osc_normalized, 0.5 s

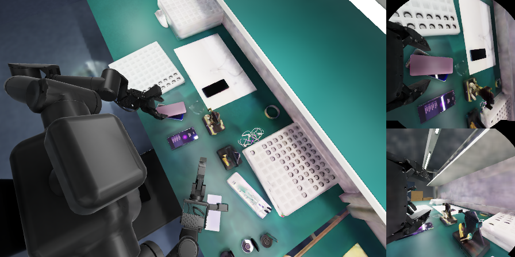R 295 -44 188, 60 80 0, 0 0 -100, 92. L 252 303 49, 55 -11 -83, -20 -98 0, 93. Camera 204 -114 926, 15 27 -95, 89 -46 1

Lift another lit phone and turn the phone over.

[0.000, 0.000, 0.000, 0.000, 0.000, 0.000, -0.69, 0.005, 0.005, 0.001, 0.000, 0.000, 0.000, -0.75]
